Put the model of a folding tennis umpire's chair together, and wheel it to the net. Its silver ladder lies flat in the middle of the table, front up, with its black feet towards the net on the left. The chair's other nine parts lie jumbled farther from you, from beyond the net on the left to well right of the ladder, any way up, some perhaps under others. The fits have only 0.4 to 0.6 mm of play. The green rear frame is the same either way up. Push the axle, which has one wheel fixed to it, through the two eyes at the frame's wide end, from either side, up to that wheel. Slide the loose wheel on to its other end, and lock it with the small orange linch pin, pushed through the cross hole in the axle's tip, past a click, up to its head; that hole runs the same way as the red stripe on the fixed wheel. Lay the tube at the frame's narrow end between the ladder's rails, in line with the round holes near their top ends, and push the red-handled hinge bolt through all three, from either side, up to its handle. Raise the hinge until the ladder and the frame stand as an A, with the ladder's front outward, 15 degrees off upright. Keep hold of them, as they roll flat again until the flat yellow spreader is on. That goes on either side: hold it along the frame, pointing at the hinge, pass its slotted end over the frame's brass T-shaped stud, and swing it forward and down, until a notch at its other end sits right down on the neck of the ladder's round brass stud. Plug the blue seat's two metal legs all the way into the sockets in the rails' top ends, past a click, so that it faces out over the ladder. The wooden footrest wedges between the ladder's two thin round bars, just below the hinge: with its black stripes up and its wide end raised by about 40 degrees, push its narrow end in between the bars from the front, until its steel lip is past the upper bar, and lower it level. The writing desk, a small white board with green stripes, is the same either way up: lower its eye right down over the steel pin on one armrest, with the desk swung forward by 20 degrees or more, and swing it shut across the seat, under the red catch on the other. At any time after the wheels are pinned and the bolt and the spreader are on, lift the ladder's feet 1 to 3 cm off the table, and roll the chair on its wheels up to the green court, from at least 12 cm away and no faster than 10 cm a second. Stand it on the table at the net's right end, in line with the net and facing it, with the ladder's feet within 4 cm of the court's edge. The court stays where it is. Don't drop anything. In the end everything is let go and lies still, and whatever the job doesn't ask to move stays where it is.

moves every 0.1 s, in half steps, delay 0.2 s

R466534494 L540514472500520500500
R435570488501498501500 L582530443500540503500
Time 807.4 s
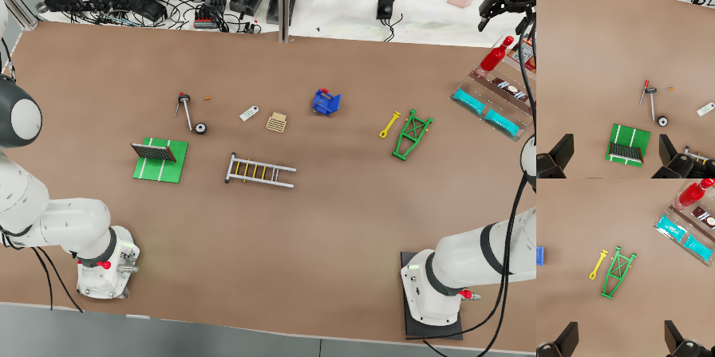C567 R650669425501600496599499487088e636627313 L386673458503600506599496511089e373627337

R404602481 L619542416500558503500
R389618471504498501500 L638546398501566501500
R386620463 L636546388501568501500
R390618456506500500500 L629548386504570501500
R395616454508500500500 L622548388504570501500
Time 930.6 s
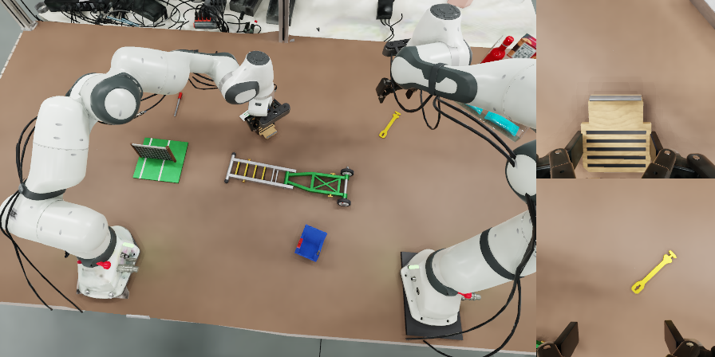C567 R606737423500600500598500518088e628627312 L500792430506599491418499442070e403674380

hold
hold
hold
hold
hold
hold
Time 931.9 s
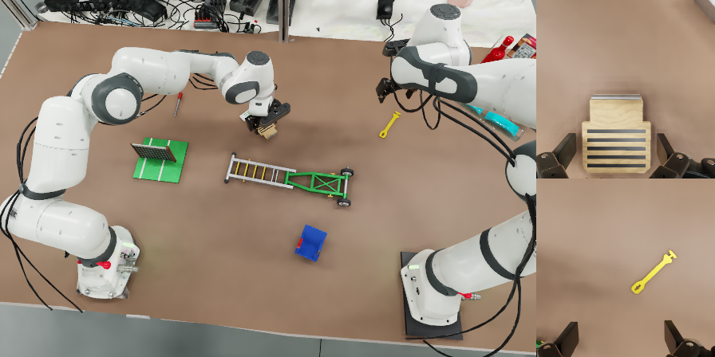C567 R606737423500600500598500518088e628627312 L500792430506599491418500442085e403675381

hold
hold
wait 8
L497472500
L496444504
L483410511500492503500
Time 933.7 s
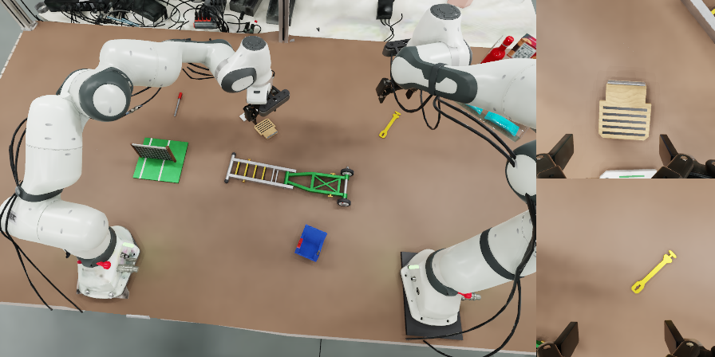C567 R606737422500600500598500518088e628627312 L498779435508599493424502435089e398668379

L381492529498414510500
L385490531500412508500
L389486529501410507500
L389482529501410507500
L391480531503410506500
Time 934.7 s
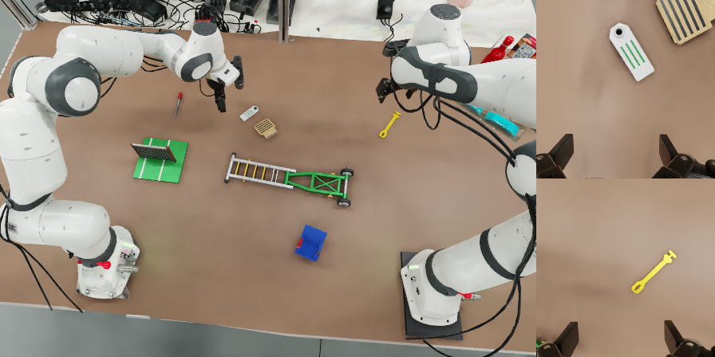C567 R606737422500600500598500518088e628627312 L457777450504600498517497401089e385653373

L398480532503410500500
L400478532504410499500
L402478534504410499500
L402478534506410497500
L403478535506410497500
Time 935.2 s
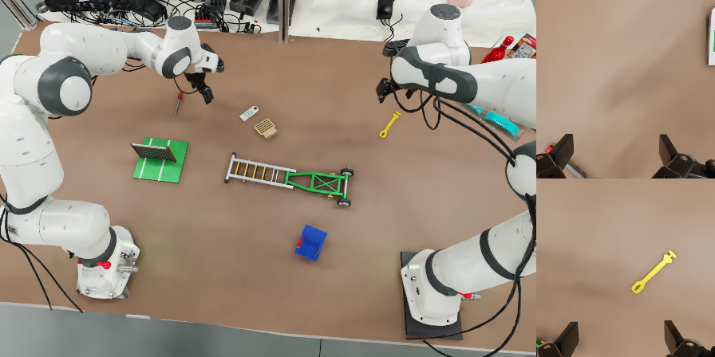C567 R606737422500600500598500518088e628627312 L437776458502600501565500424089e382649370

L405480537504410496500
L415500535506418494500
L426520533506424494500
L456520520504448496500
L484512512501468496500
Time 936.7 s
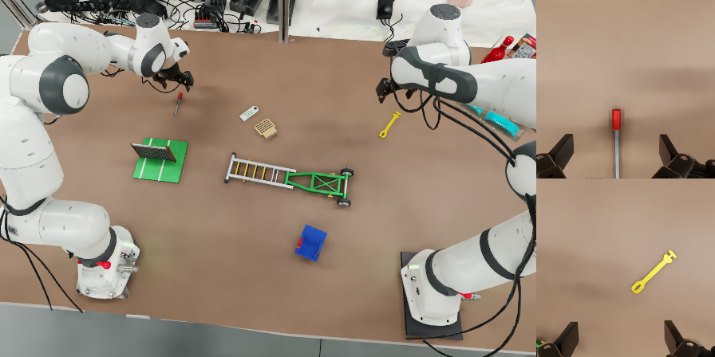C567 R606737422500600500598500518088e628627312 L414779467501600507599500485089e379648369

L499498501
hold
hold
hold
L500500497499502501460
L500500497499502501460
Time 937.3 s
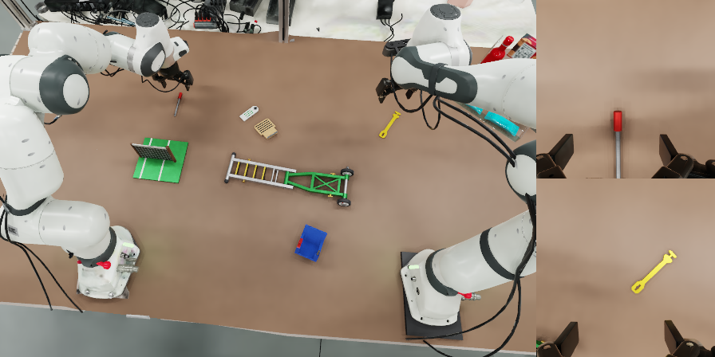C567 R606737422500600500598500518088e628627312 L414778467501600507599500485089e379648369

L500500497499502501460
L499500499499502501460
L499500499499500501465
L497500500500500500474
L497500500500500500483
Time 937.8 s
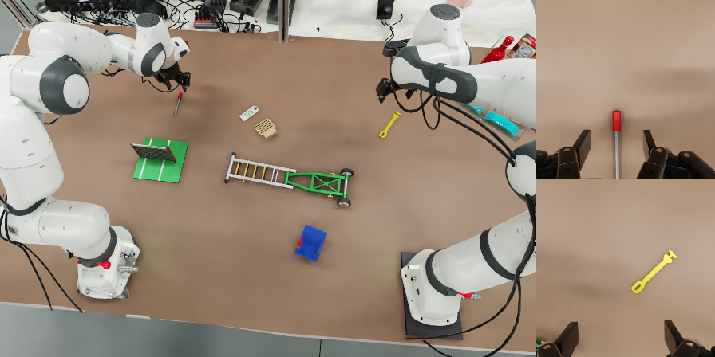C567 R606737422500600500598500518088e628627312 L414778467501600507599500485054e379648369

L497500500500500500492
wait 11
L499520501
L500536503497500500500
L500542503
L503548506
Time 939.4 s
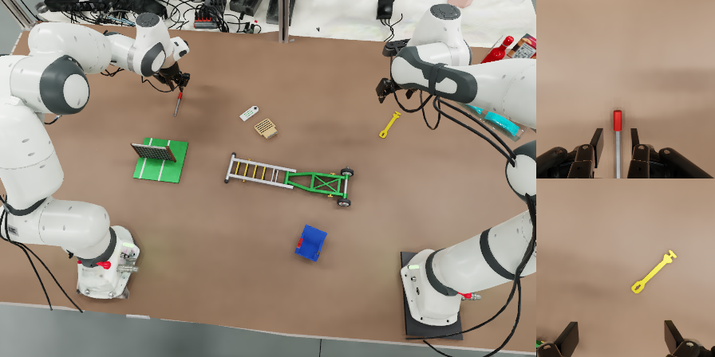C567 R606737422500600500598500518088e628627312 L414779467501600507599500485032e379648370

L505546511
L507540516
L507530519
L507526519
L507524519
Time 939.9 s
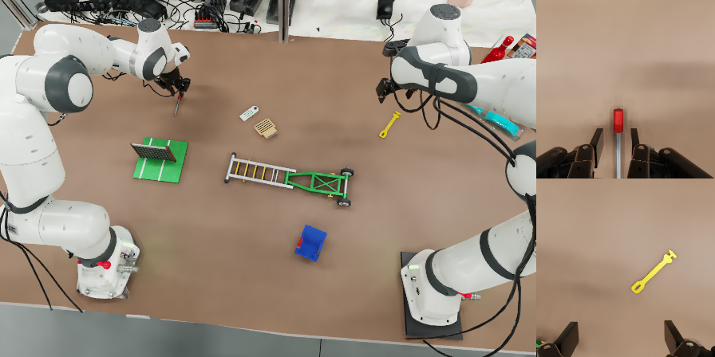C567 R606737422500600500598500518088e628627312 L413785466501600504599500486032e379651372

L505526517
L507526516
L507526516506502500500
L507526516506504500500
L507520516506504500500
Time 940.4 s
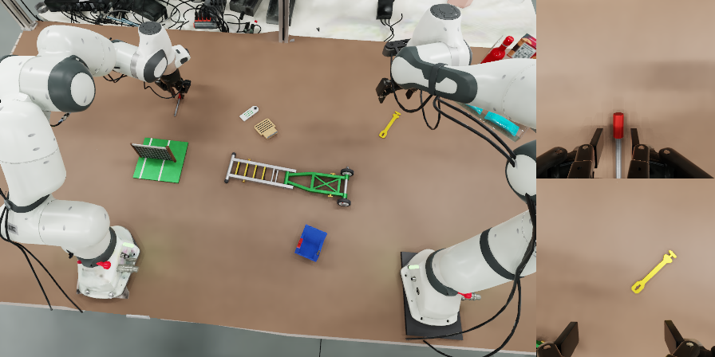C567 R606737422500600500598500518088e628627312 L413788466501600503599499486032e379652374

L507516516504504501500
L507512516
L507510516
L505510514
L505510514
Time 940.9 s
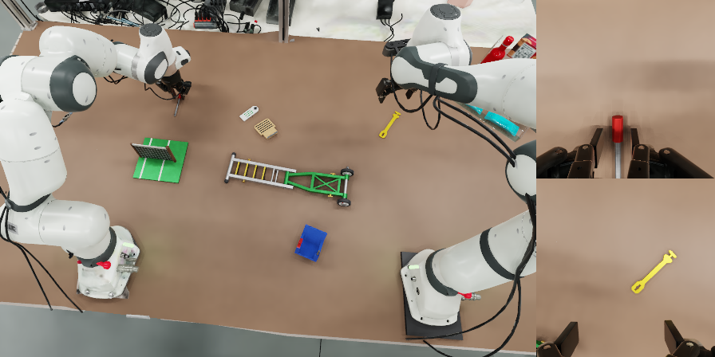C567 R606737422500600500598500518088e628627312 L413790466502600504599499486032e380653375

L505510511
L506508509
L503504506
hold
hold
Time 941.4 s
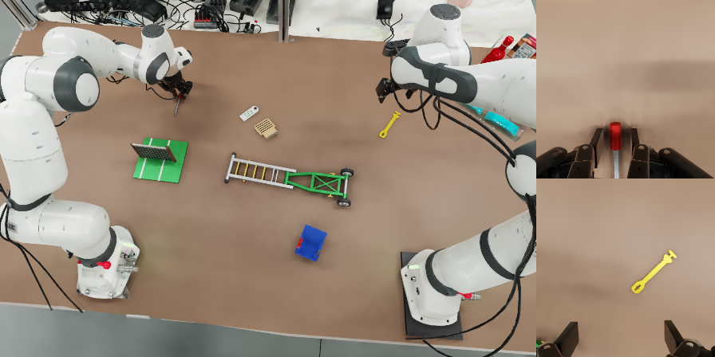C567 R606737422500600500598500518088e628627312 L414791468501600505599500484032e380655375

hold
hold
hold
hold
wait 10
L500498497500500500468
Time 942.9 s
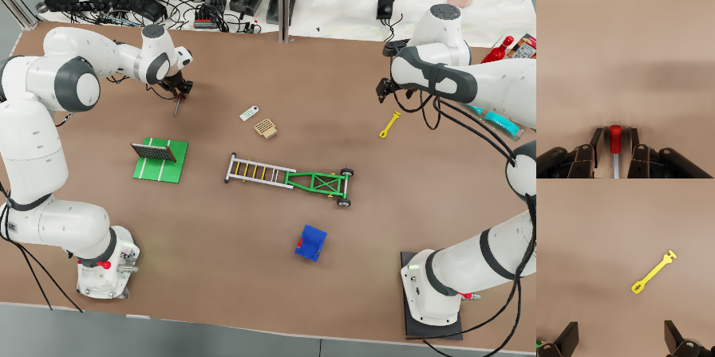C567 R606737422500600500598500518088e628627312 L414791468501600505599500484032e381655376

L500498497500500500468
L500498497500500500471
L500498497500500500481
L500498497500500500489
L500498497500500500489
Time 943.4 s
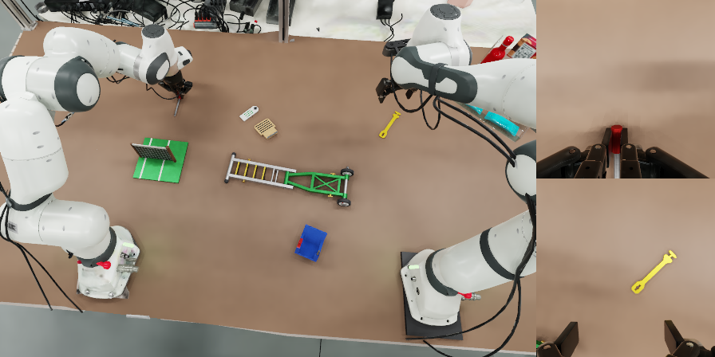C567 R606737422500600500598500518088e628627312 L414791468501600505599500484012e381655376

L500498497500500500489
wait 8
L500478500
L501456501
L499446501500486500490
L494444497497472500490
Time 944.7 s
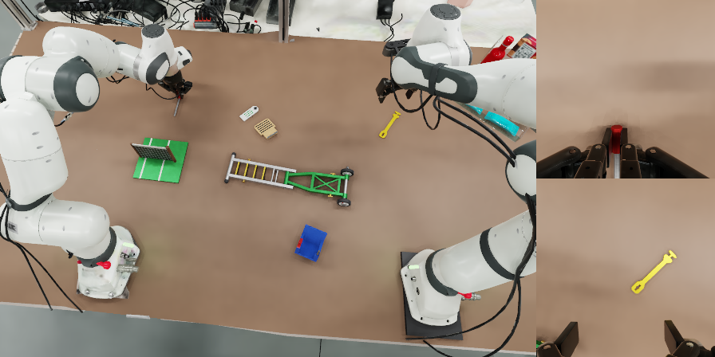C567 R606737422500600500598500518088e628627312 L414790468501600506599500484012e380654375

L489462494494450500490
L487480493493434498490
L486494494493424498490
L486502494494418497490
L487504498494416497490
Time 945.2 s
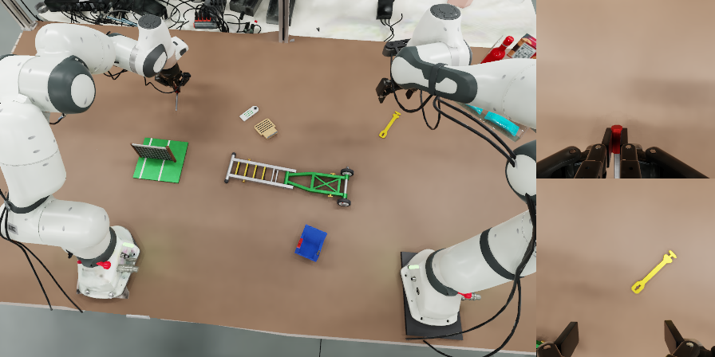C567 R606737422500600500598500518088e628627312 L412782469499600507600500509012e381650372

L489502500494416497490
L489500503496416499490
L490498504496416499490
L493504507496424499490
L496512507496432499490
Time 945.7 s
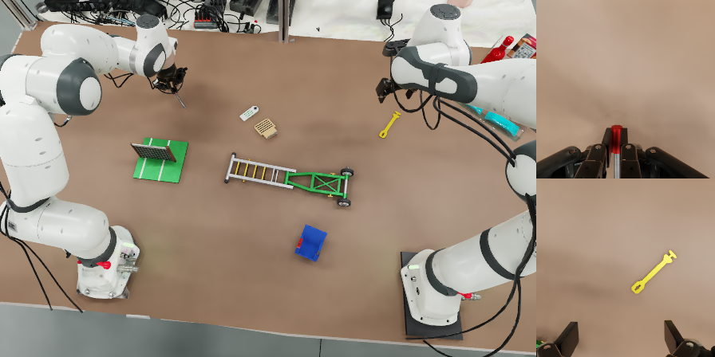C567 R606737422500600500598500518088e628627312 L409783469498600505581499558012e384650371

L500526508497454500490
L504540510497474500490
L508548511497488500490
L508550514499494499490
L508538520
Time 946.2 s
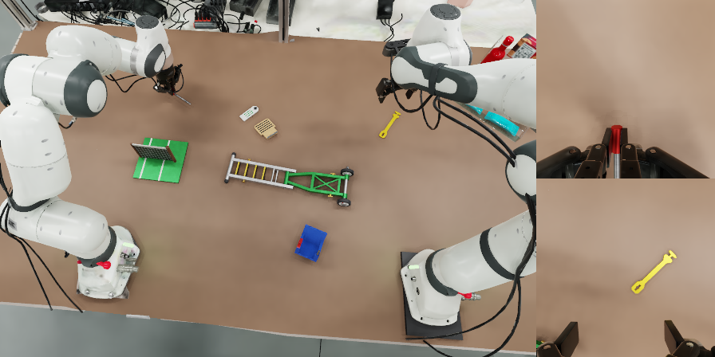C567 R606737422500600500598500518088e628627312 L407785468496600503558500581012e386651371

L508526523
L509518524
L509512524
L509512524
L511512523
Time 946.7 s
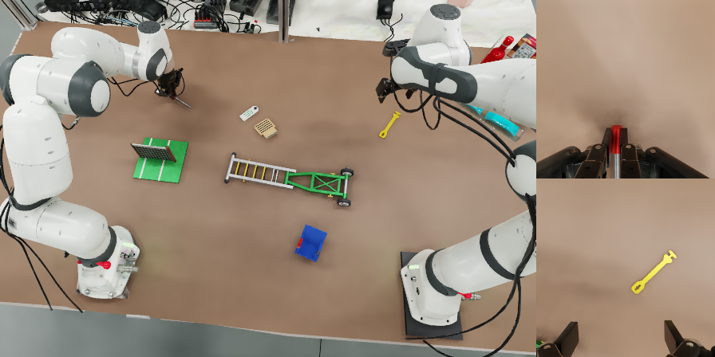C567 R606737422500600500598500518088e628627312 L407789467496600502557501582012e387653373

L508514520
L507512516
L503508509
L499502504
L497498500
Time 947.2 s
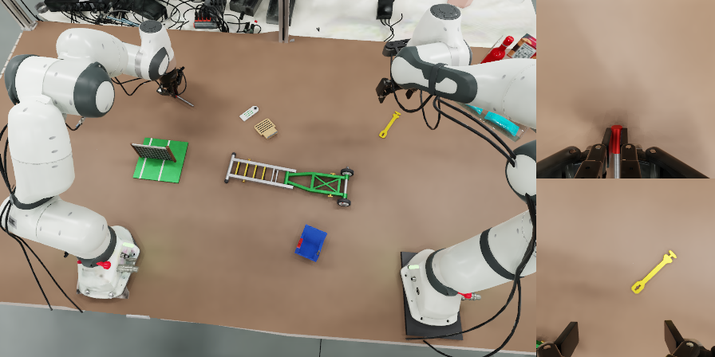C567 R606737422500600500598500518088e628627312 L408790469496600503556500583012e388655374

L497496497
L499496496
L500496494
L500496494
L500496494
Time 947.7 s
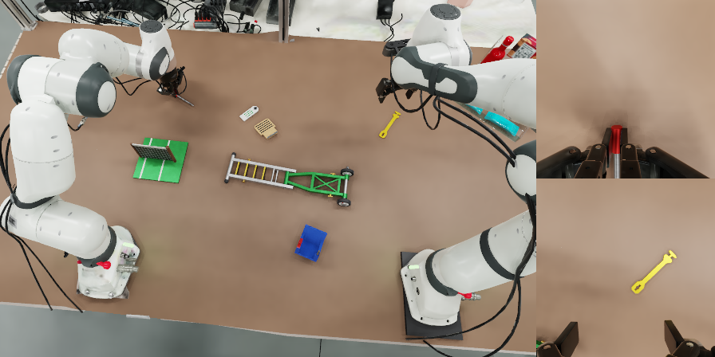C567 R606737422500600500598500518088e628627312 L408791470496600503557500582012e389656374

L500496494
L500496494
L500496494
L500496494
L500496494
L500496494
L500496494
L500498494
L499498493
L499500493
L500500494
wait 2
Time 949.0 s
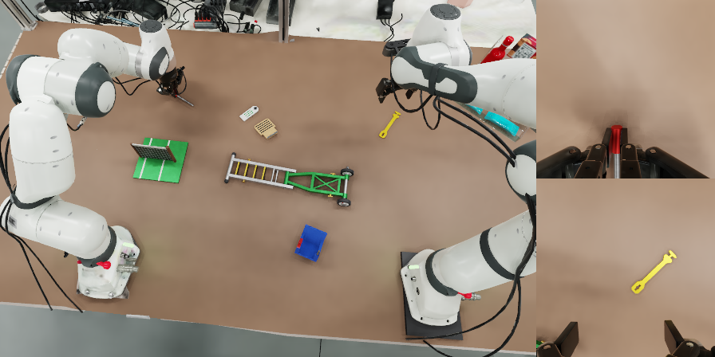C567 R606737422500600500598500518088e628627312 L408790470496600503557500582012e389655374

hold
hold
R520540512500526500460 L500500500499500499521
R541580525500552500460 L500500500499500499521
R557618536500572500460 L500500503500500500520
R566642545497582500460 L500500503500500500511
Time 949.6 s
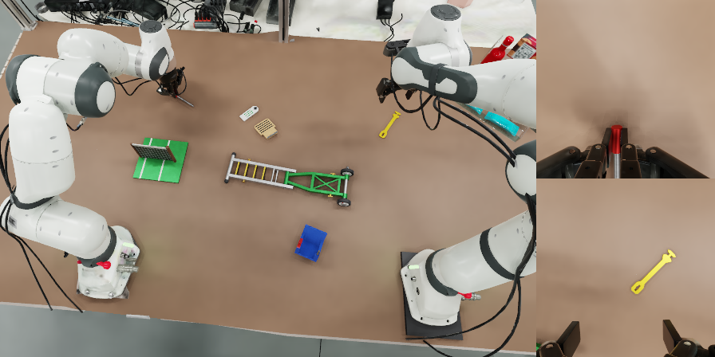C567 R607739423500600501599500512080e628628313 L408790469496600503557500582016e389655374

R564652549497586500464
R560652553497588503474
R551654553497580503484 L500476503
R544656552499570504493 L501450504
R526614544499548501500 L501412504
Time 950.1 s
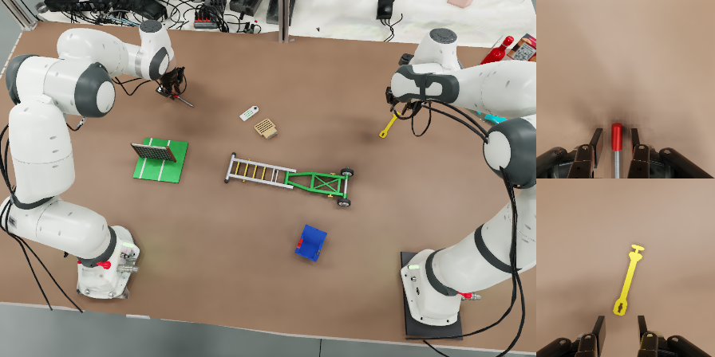C567 R619762428502600501593499462033e625633326 L408790469497600502556500583033e388654373

R512572536499528501500 L503384503
R499532531499514501500 L501406501
R494508525499508504500 L500442500
R493502521500504506500 L499480499
R494504517499504504500 L500506497
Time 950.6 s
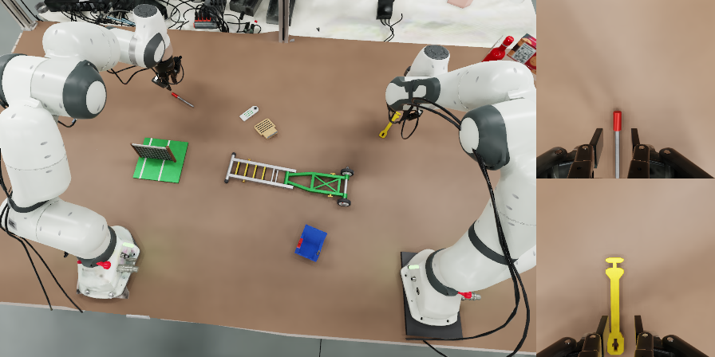C567 R625779431503600500581498442030e622641337 L408777470497600502556500583033e387649369

R497508511 L499514496
R500510506 L499512499
R500508500 L500508503
R500504497 L501506507
L501504507
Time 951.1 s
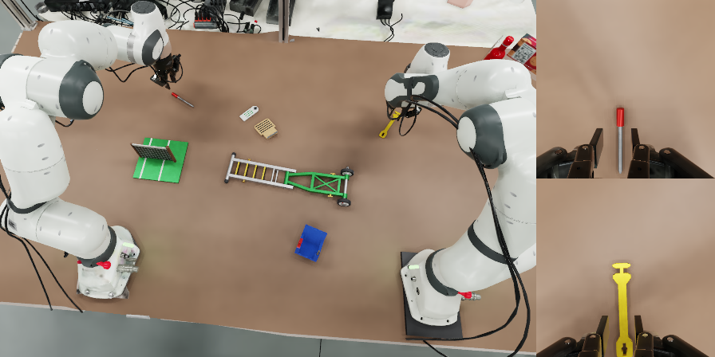C567 R624779434501600501579499439030e621642338 L408773469497600502556500583033e387647367

R497496497 L501504507
R497496497 L501504507
R497498497 L500502508
R499498496 L498502507
R499498496 L497500506
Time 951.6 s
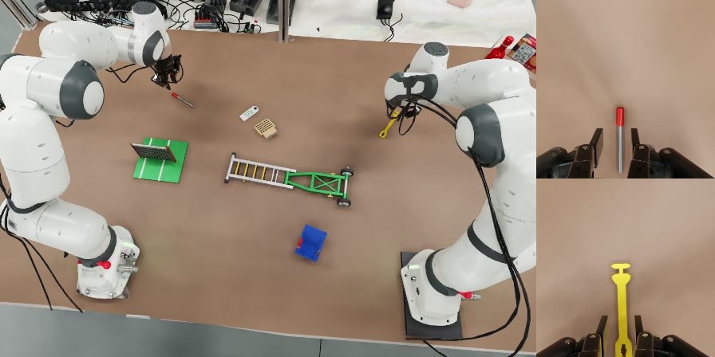C567 R624780434501600500580499440030e621642339 L409774469497600502557500582033e387647367

R500498497 L497500506
R500498497 L499498504
R500498497
R500498497
R500498497
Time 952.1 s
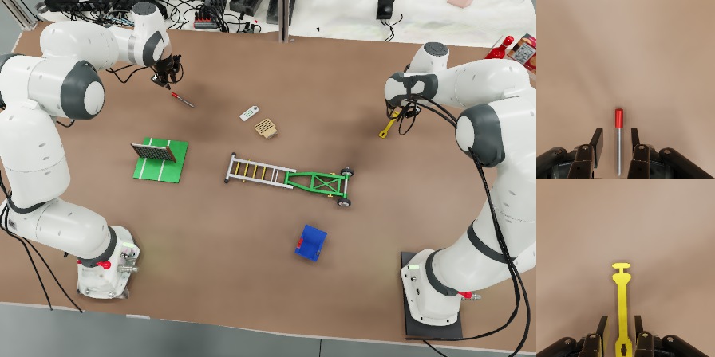C567 R624780434501600500580499440030e621643339 L408774469497600503557500582033e387647368

R500498497
R500498497
R500498497
R500498497
R500498497
R500498497
R499518496
R499534496
R500540497
R503546503
R504548510
R505548514
R504540516
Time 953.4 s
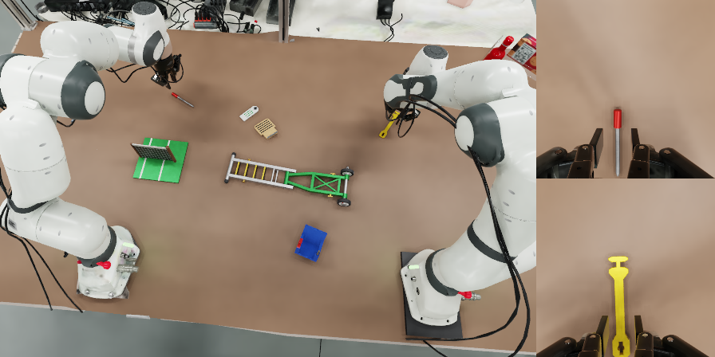C567 R623782432500600498580499440030e621643340 L408774470497600503557500582033e387648368

R504536516
R503534517
R504534518
R504532518
R504532518
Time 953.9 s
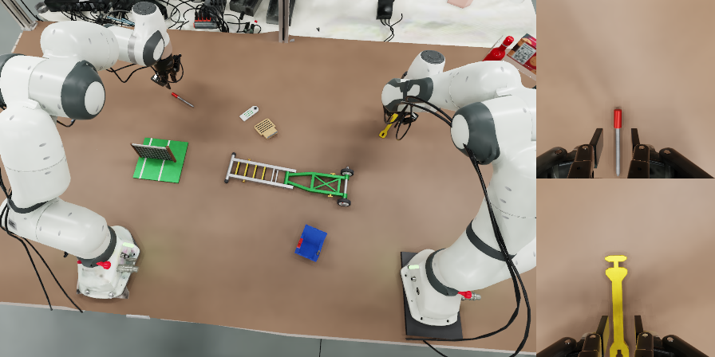C567 R623787432500600497580498440030e621645342 L408774470497600503557500582033e387648368

R504532518
R504526518
R502522520
R502520520
R502518520
